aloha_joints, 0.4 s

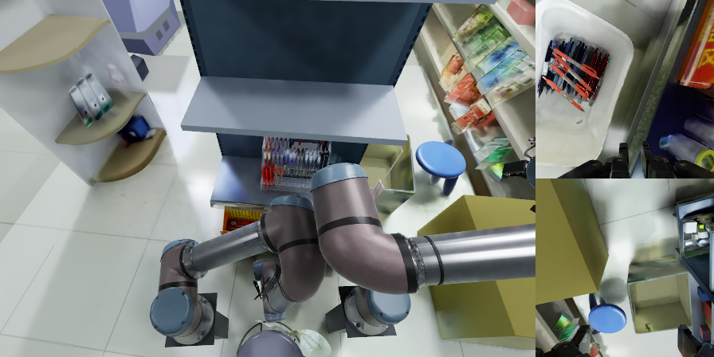R joints 0 -115 102 -89 -65 -63, 243 -661 432, 43 -21 -88, 42 91 -1, 87. L joints 5 -30 132 -196 -69 -6, 264 -78 -245, 36 -4 -93, 91 22 34, 16. Camera -102 23 998, 57 -1 -82, -4 -100 -2
[0.095, -0.519, 2.295, -3.418, -1.211, -0.101, 0.18, -0.009, -2.010, 1.777, -1.560, -1.133, -1.095, 1.00]

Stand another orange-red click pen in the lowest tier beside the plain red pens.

[0.134, -0.342, 2.223, -3.456, -1.364, -0.566, 0.18, -0.009, -2.010, 1.777, -1.560, -1.133, -1.095, 1.00]
